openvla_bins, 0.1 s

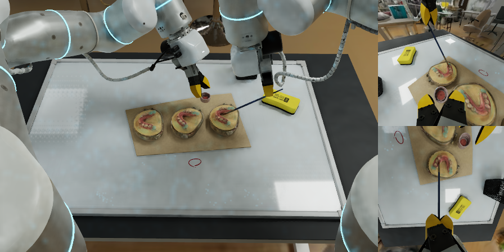R 218 -86 972, 24 63 74, 2 -76 65, 3. L 49 -95 1075, 50 80 32, -63 60 -50, 30. Camera 838, 0 -64 -77

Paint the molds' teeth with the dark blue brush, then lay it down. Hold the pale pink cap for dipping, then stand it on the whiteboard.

122 123 127 128 134 135 0 128 128 128 128 128 128 0
